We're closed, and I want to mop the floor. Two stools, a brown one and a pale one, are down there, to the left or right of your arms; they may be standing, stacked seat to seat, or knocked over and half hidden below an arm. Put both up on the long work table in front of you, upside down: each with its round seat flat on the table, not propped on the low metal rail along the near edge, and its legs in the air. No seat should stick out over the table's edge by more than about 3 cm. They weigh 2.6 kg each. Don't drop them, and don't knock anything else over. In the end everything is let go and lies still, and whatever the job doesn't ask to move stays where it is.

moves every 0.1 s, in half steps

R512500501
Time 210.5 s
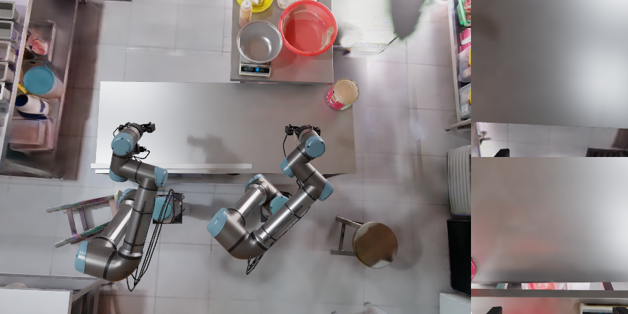C581 R595882344501588548400501502088 L413882344499588548400501496088

R550498499496502494500
R606498493491504488500
R673496483485506481500
R740496462477506475500
R704496462479504479500
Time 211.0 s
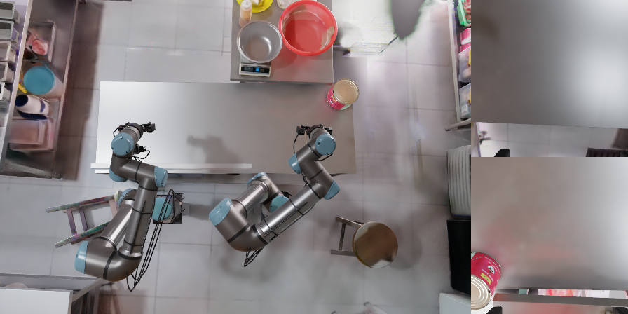C581 R613882342508590543400508503088 L413882344499588548400501496088

R744498434473506479500
R777502398467506478500
R727502409473504483500
R761506367467504484500
R692504392475502489500
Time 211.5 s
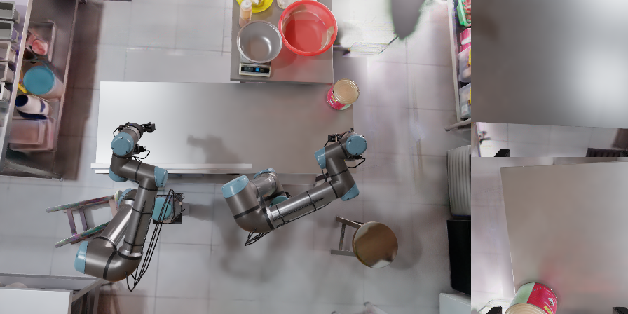C581 R649882330519594529402519504088 L413882344499588548400501496088

R720508347468502490500
R664506378476502495500
R693510331470502496500
R705516292468502498500
R665514324474502499500
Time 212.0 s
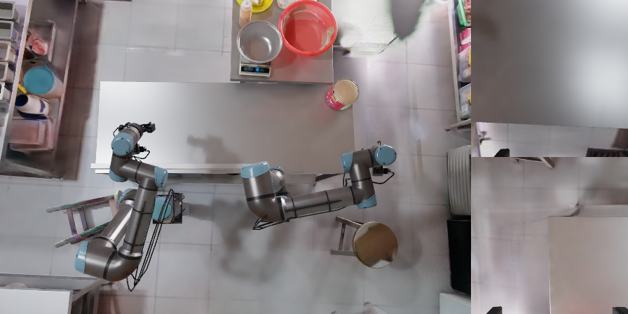C581 R679883308522596515403522502088 L413882344499588548400501496088

R662516296472502503500
R645518291474500505500
R626518296476500507500
R597514329480500505500
R564510381486500503500
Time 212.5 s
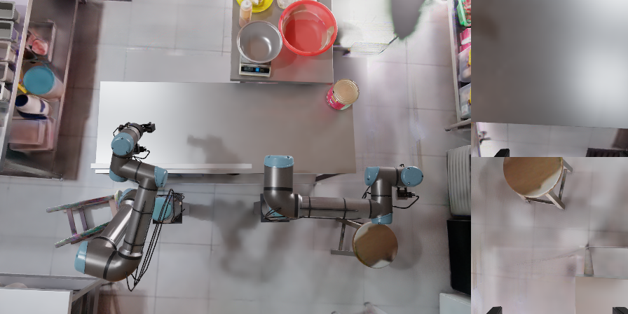C581 R699886279521598502402521499088 L413882344499588548400501496088

R538506428492500504500
R520504461
R511502481
R504500490
R502500496
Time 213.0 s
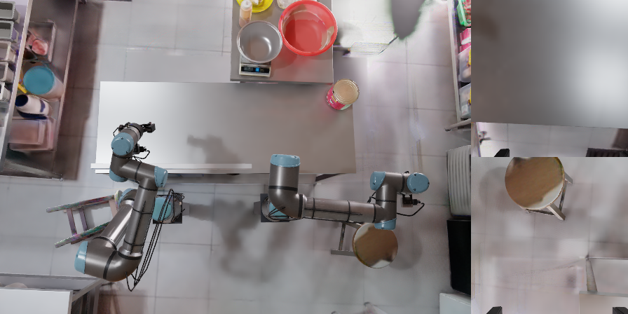C581 R703887272519598500402519499088 L413882344499588548400501496088

hold
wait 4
L494500500
L476498501498500504500
L446498501496498508500
L410496499491498514500
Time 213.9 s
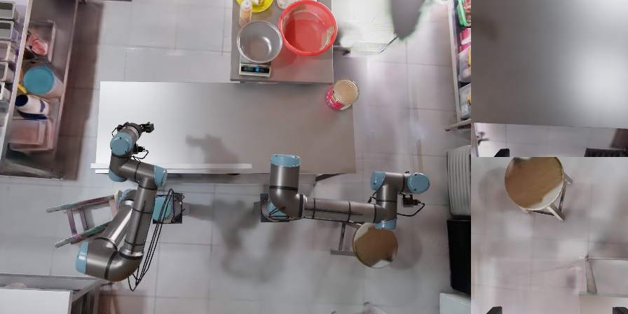C581 R703887272519598500402519499088 L410882344498588547400499496088

L370494495487496519500
L331494485483496523500
L297494472479494527500
L266496450475494527500
L243496427471494527500
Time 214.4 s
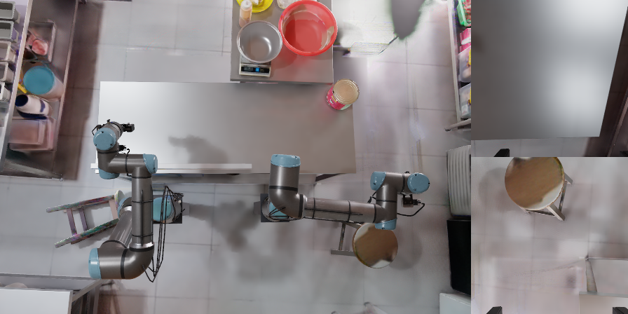C581 R703887272519598500402519499088 L385881342485591539401487494088

L297498436475496519500
L286500413473496517500
L277504387471496513500
L257506352467496510500
L306506374474498507500
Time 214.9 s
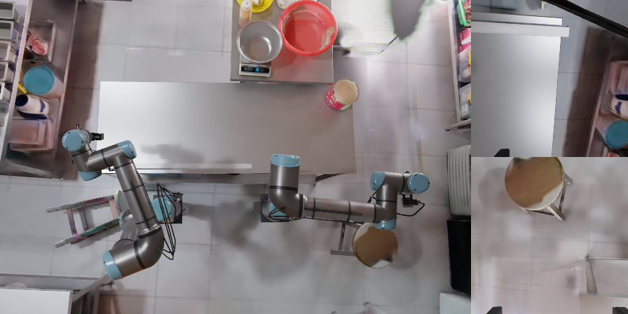C581 R703887272519598500402519499088 L351881327476594525403477494088

L303508348472498505500
L309510324470498500500
L351510356476498501500
L348512330476498497500
L355514314476498495500
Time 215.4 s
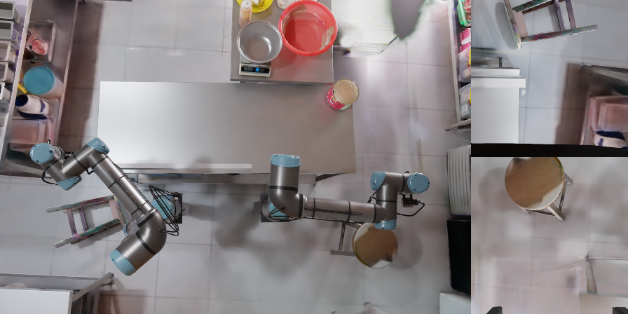C581 R703887272519598500402519499088 L324882304475596511403475497088

L358516295478498493500
L369518287478498491500
L388516298482500491500
L415516325486500491500
L441512369490500494500
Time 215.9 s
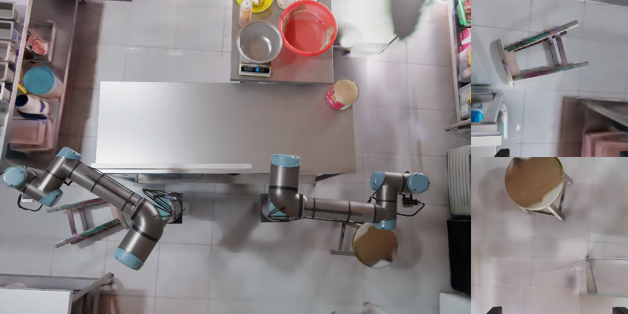C581 R703887272519598500402519499088 L306885275479598501402479498088

L464508414494500496500
L479504449
L489502473
L495502488
L496500494
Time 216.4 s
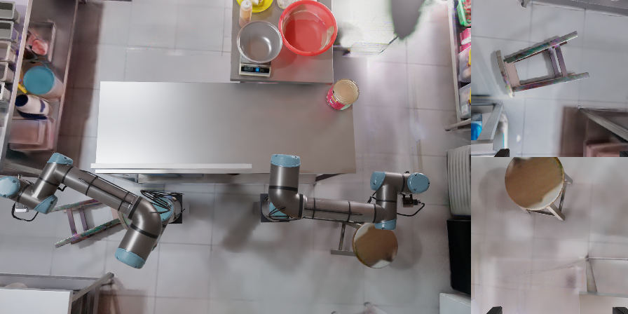C581 R703887272519598500402519499088 L303885267480598499402480499088

L498500498
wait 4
R504504498
R518516493502502498500
R539536486504504498500
R565564477508506498500
R590592466512510499500
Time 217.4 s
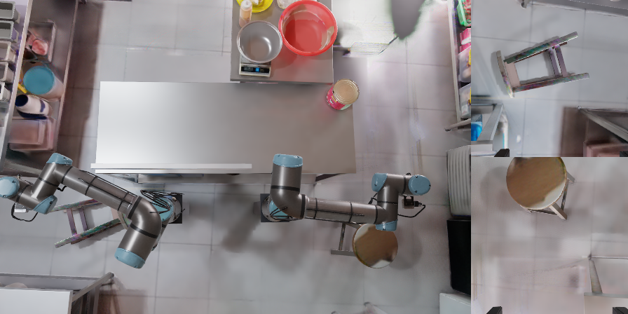C581 R707890271520598501402520500088 L302885267480598499402480499087

R612622454516512499500
R629652438520516499500
R642682423524518497500
R647710409526522495500
R612670426520516497500
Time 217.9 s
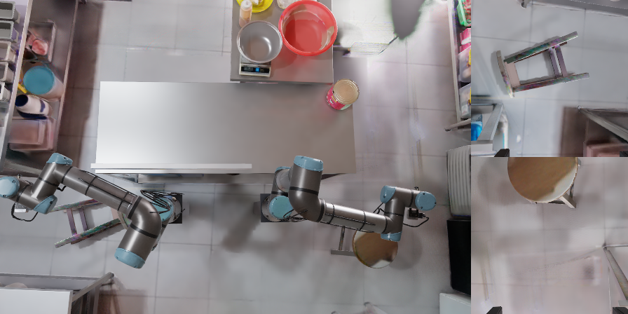C581 R726913261521597510403520510088 L302885267480598499402480499087

R608688415522518495500
R601708403524520495500
R576670422520516495500
R573700406524520493500
R563724395526522491500
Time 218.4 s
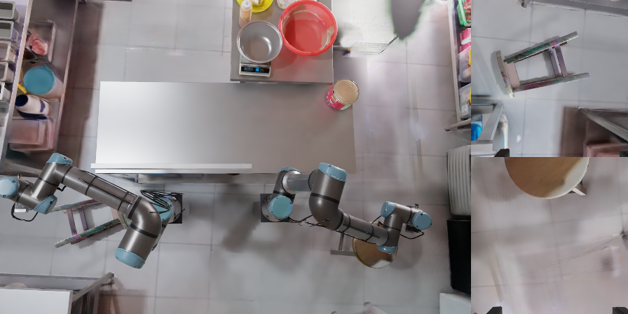C581 R741941248525595518405521522088 L302885267480598499402480499087

R546682414522518493500
R537710402524522491500
R521730397527524489500
R512686417522520491500
R496710412525522489500
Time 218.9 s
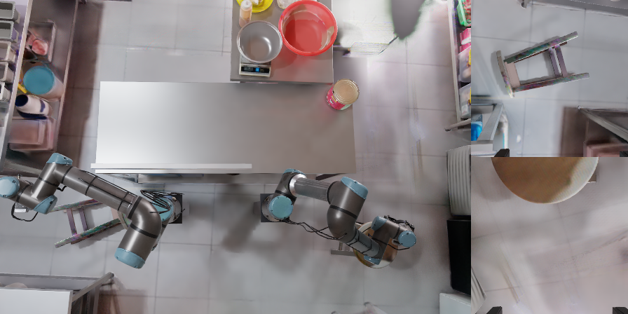C581 R746972233532591527409522535088 L302885267480598499402480499087

R478722411527524487500
R456742410531528484500
R459692430525522487500
R441692437527524485500
R425686448527524483500
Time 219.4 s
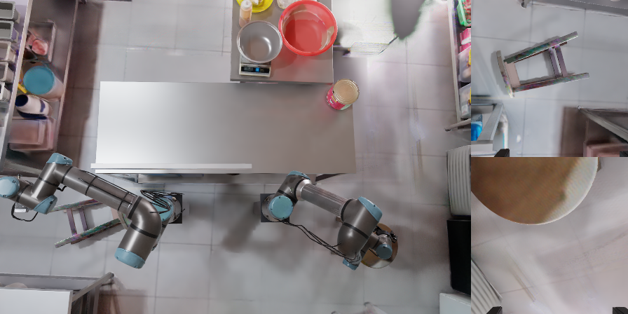C581 R742999221542584535416522549088 L302885267480598499402480499087

R406688455529528481500
R392684467529530477500
R381668480529530477500
R378648496527530475500
R379622510525528477500
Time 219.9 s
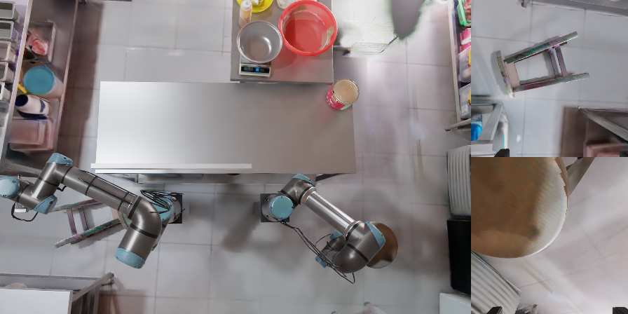C581 R726999216557573539427523564088 L302885267480598499402480499087

R383598520523526477500
R392576529521524477500
R402556533519524479500
R414540536517520481500
R426526536515518483500
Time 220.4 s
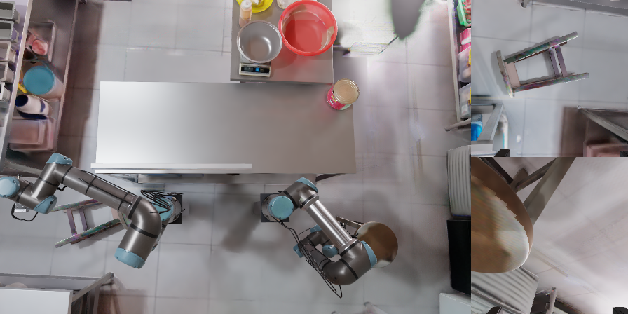C581 R711999220569561538438523575088 L302885267480598499402480499087

R438516533513516485500
R453508528511512489500
R467504520506510492500
R479502515504506494500
R488500509
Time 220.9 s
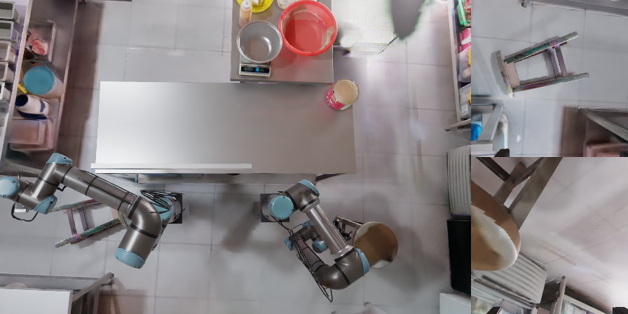C581 R704999223575556536444523580088 L302885267480598499402480499087

R494500506
R496500504
hold
hold
hold
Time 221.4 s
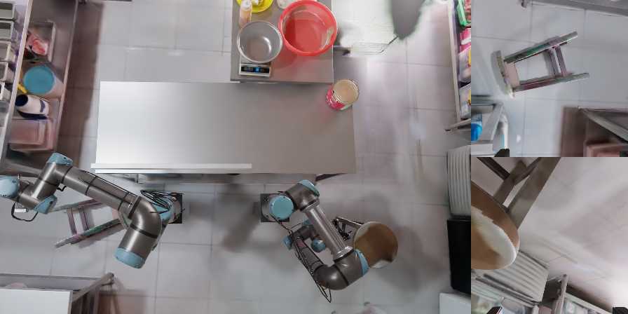C581 R703999224576555536445523580088 L302885267480598499402480499087

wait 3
R504504494498500500500
R511516479490500496500
R524534455478500491500
R538554428465502484500
R551572404451504478500
R558584387439504471500
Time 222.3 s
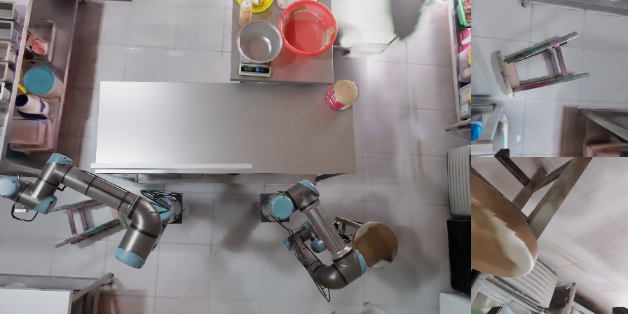C581 R707999216579554529447536577088 L302885267480598499402480499087

R562590379430506464500
R560592379420508460500
R554588387414508456500
R543580404410510453500
R530568425408512449500
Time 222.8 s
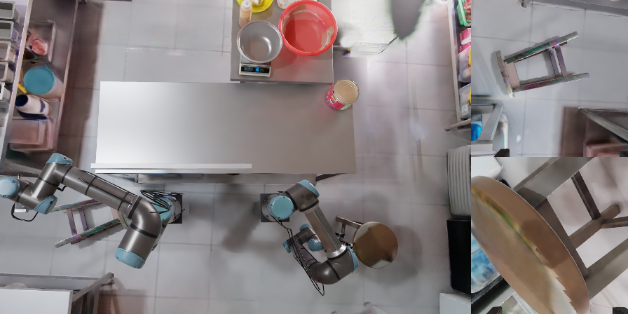C581 R716999198590544505461574556088 L302885267480598499402480499087

R514558451410512449500
R499546476414512450500
R486536499418510450500
R475526517426510454500
R469518528436508459500
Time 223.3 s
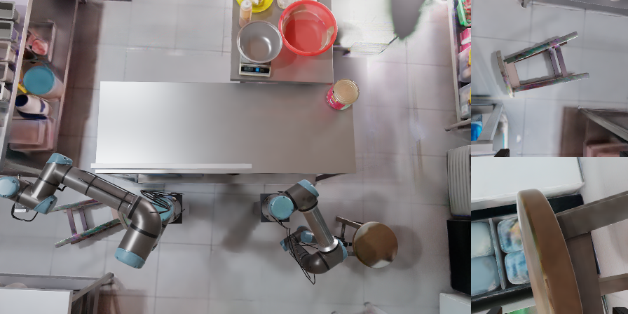C581 R716999194598517486486597519088 L302885267480598499402480499087

R468514534448508465500
R474508531463506474500
R481506521477504483500
R489502513486502491500
R494500506492500496500
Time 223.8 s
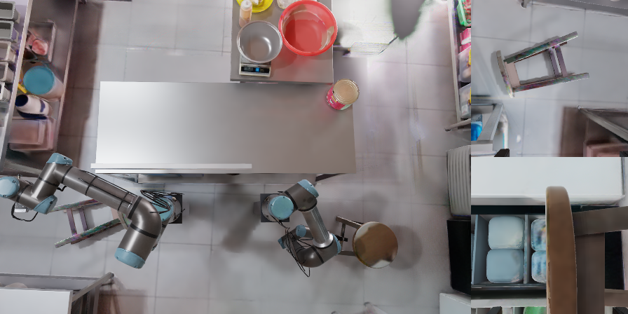C581 R713999198598502482499600501088 L302885267480598499402480499087

hold
hold
hold
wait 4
R528506491
R593516475502502500500
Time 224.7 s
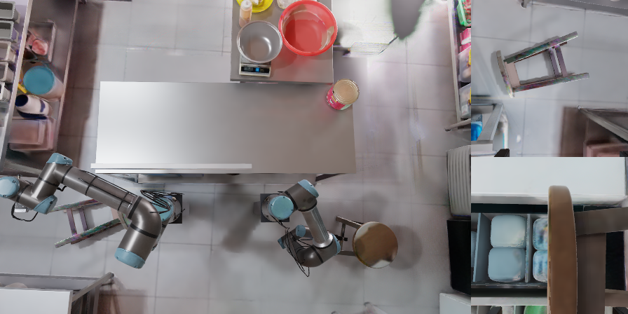C581 R713999198598501482499600499088 L302885267480598499402480499087

R664516468502504498500
R684512471
R653504480
R605498491
R560496497
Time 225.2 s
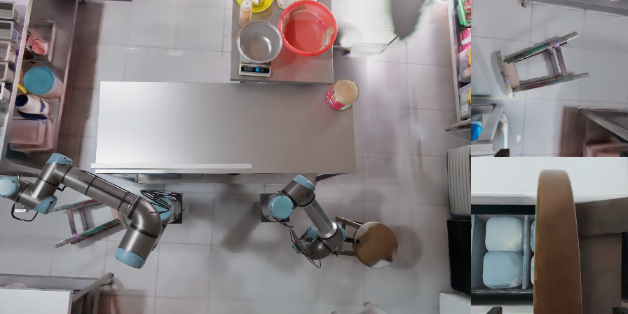C581 R734999195598500480500600500088 L302885267480598499402480499087

R532496498
R516496497
R508496498
R504496498
hold
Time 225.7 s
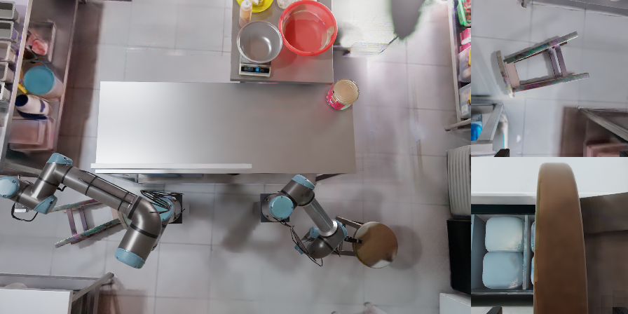C581 R737999195598500480500600500088 L302885267480598499402480499087

hold
hold
hold
hold
R498502500500500500460
R498502500500500500460
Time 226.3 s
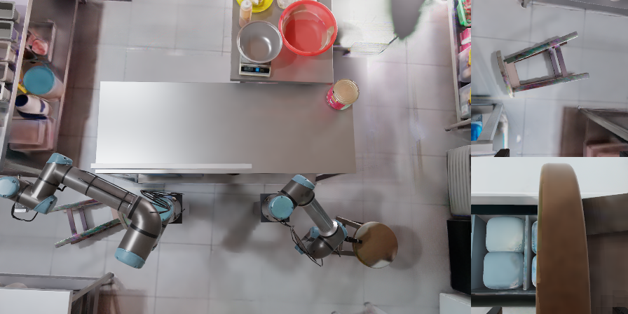C581 R737999194598500480500600500088 L302885267480598499402480499087

R500502500500500500460
hold
R500502502500500500460
R500502502500500500460
R500502502500500500460
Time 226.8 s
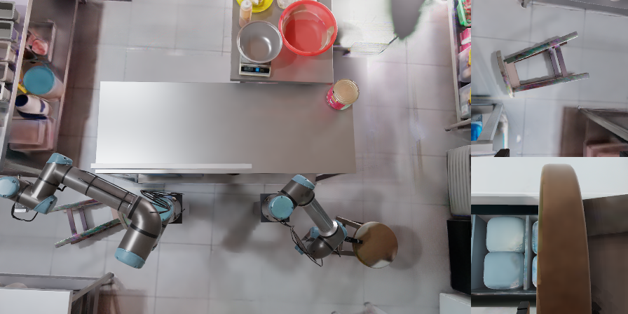C581 R737999194598500480500600500041 L302885267480598499402480499087

R500502502500500500460
R500498502500500500467
R500498500500500500466
R500498500500500500466
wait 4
R506486496500500504490
